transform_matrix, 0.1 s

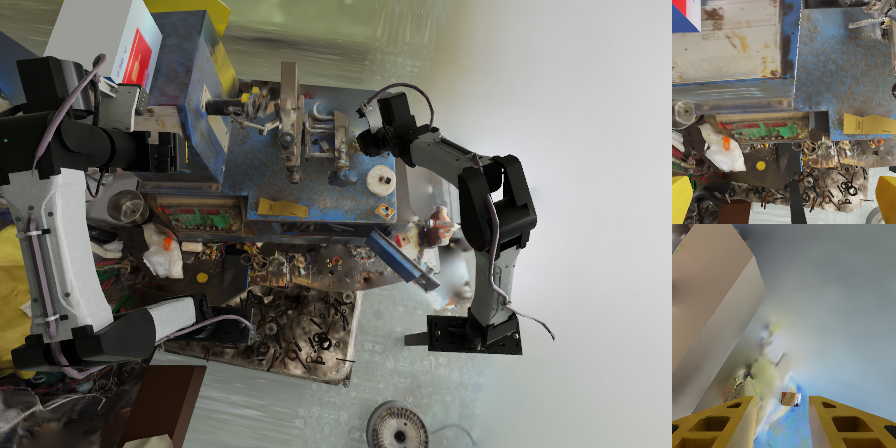R 486 -59 300, 51 36 -78, 54 -84 -4, 25. L 272 347 573, 48 -3 -88, -2 -100 2, 94. Camera -39 12 1132, 32 1 -95, 4 -100 1
right matrix: 0.667 0.543 0.510 0.486 0.406 -0.839 0.363 -0.059 0.625 -0.035 -0.780 0.300; gripper: 0.025
left matrix: 0.879 -0.021 0.476 0.272 -0.009 -1.000 -0.028 0.347 0.476 0.020 -0.879 0.573; gripper: 0.094

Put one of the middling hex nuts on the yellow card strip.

right matrix: 0.658 0.555 0.508 0.489 0.411 -0.831 0.376 -0.058 0.630 -0.039 -0.775 0.297; gripper: 0.026
left matrix: 0.879 -0.022 0.476 0.272 -0.010 -1.000 -0.028 0.347 0.477 0.020 -0.879 0.574
